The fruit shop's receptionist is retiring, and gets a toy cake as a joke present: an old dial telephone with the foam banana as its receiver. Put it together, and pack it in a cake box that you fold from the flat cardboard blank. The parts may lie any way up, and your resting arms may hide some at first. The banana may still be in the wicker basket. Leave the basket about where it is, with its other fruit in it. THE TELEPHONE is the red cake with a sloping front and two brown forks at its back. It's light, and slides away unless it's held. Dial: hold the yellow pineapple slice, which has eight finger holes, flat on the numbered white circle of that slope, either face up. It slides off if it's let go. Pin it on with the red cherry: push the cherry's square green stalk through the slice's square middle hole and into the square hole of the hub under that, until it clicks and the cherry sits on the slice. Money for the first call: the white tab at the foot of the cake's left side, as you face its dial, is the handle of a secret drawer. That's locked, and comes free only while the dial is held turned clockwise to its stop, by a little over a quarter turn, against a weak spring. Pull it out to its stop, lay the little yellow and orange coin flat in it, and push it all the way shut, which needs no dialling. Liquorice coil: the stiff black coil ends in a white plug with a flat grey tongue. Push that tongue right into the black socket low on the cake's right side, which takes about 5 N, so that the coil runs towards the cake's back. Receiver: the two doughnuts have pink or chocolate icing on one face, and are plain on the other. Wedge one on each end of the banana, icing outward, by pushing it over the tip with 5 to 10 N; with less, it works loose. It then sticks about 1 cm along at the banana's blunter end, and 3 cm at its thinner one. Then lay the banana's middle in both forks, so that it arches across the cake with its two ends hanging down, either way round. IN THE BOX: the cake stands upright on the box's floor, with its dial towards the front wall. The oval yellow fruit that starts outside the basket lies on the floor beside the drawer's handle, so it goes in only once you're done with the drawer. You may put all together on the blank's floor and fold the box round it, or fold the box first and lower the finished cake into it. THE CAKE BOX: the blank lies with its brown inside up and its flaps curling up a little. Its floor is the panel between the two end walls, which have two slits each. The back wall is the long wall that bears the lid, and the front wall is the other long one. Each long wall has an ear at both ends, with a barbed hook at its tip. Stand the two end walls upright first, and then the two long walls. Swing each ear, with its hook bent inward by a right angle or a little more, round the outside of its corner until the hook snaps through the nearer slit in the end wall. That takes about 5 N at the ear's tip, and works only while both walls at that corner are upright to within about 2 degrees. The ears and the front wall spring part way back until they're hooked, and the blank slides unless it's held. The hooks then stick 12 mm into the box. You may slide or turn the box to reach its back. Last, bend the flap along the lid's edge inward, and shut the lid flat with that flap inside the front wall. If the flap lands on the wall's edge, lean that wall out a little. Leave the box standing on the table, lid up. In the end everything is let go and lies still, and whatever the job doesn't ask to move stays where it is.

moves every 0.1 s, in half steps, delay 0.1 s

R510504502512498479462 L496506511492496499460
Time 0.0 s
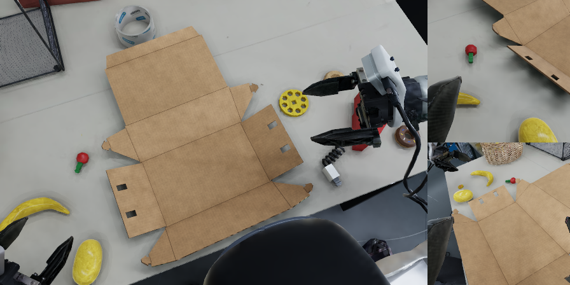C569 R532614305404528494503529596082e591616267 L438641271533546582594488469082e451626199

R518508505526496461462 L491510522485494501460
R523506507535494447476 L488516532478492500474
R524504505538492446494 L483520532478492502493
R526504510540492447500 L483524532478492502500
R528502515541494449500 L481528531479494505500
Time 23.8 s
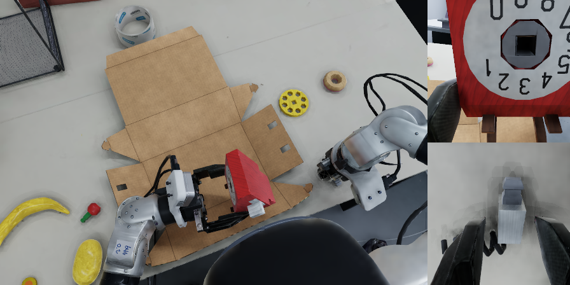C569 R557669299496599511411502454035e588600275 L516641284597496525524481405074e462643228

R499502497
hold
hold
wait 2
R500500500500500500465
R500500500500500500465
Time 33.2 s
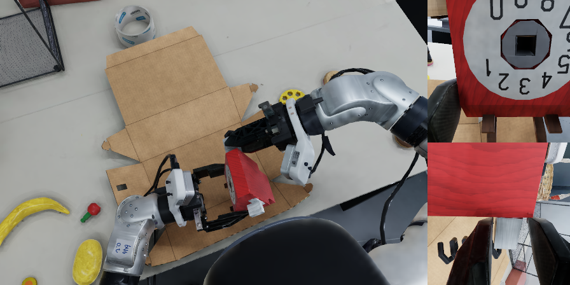C569 R505627297414548485451413505033e581603282 L516641284597497525524481405074e462643228

R548476514500504500538 L501498496
R552466520481512499524 L501498496
R543462521461518500511
R539454528449524500500
R540446535448528501500
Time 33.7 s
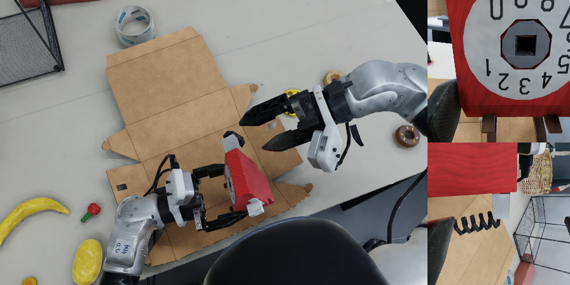C569 R514621300413547484450415518081e584599279 L516641284597497525524481405074e461642228

R546442541448534501500 L496502500507506522490
R553440546448538501500 L490508503510512547490
R557454546451544500500 L483510504512516563490
R558468544453548499500 L481514504512516564490
R557498541457550494500 L475514503512514564490
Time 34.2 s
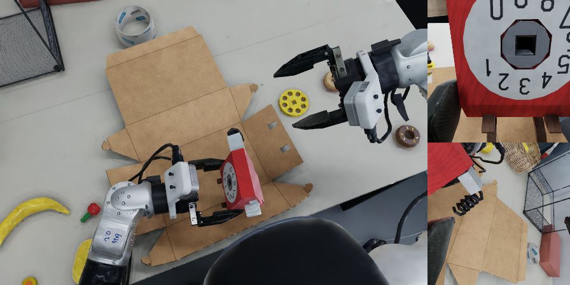C569 R525609309410542492461429558081e587594275 L513642285596522518520494402074e456637233

R552522537461550491500 L471512504513512565490
R550548536464552488500 L466510504515512566490
R546562537464554488500 L466510506515510566490
R541580537466556489500 L463508507515510566490
R539592538465556491500 L462508509517508567490
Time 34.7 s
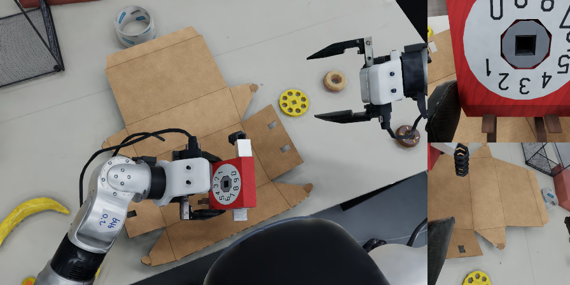C569 R536616317414549513485450586081e590589268 L505644286576564513505514401074e449624241

R537602538467556492500 L463506512519508567490
R534608539467556492500 L465504512519508567490
R530610539465556495500 L471502514522508566490
R527608541467556498500 L476502517522510564490
R525600540468558500500 L488504519523512562490e527426547
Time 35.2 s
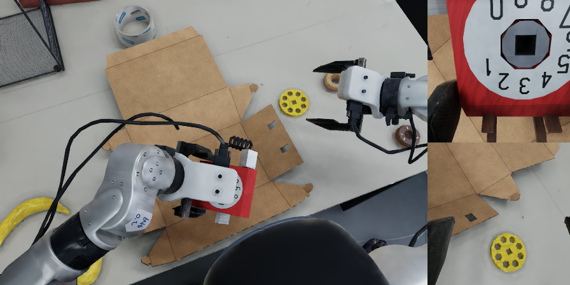C569 R542637326424556533521474594081e590592269 L499643287538591517481526405074e449610250

R525594540470560499500 L495506524523514562490e541424550
R524584537472560500500 L503516531523520558490
R522576532471560502500 L509526538522526554490
R520560525471560502500 L500536551521534547490
R516550519471560502500 L490540565522540543490
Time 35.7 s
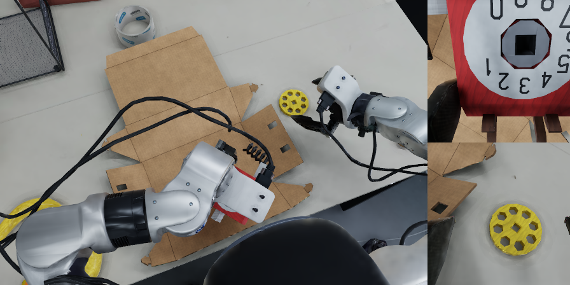C569 R544654334439562550560495580081e589600273 L501645290501596528447524419074e459598261

R512530509481538499500 L474546567515548538490e521486512
R507514503491516496500 L468544567514554535490e514488508
R508504501500504496500 L461542556508554535490
R506502500 L466540545504556534490
R506502500 L476518536504534523490
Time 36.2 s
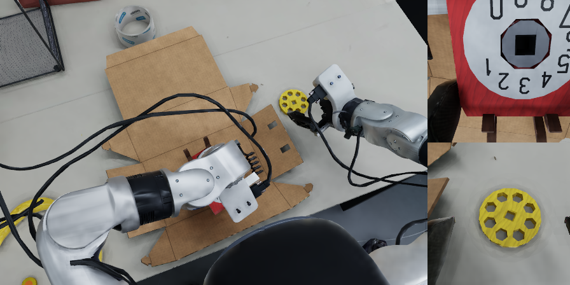C569 R546659336450567555575503566081e588602275 L498656300489593535414509450074e464596264

R507504498 L483500528506512511490
R507504498 L491490522507498503490
R504504500 L493488523509496499490
L493486523509496499490
L493486523509496499490
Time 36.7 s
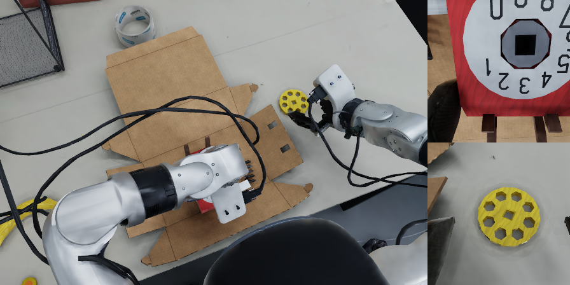C569 R546659336450567555576502565081e588602275 L496659301487593535408502462074e466597265

L495488518506496500490
L498494510
L500496506
L501498503
hold
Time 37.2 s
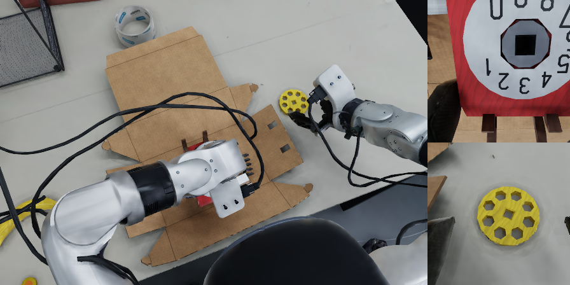C569 R546660335451567555576502565081e588602275 L495658303487592538408503460074e466596265

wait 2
R495516507 L503510503503500499490
R493528512 L504518506
R497526514 L503522503501500498490
R499522513 L498522499
R496520511 L497520497
R495520509 L498518495
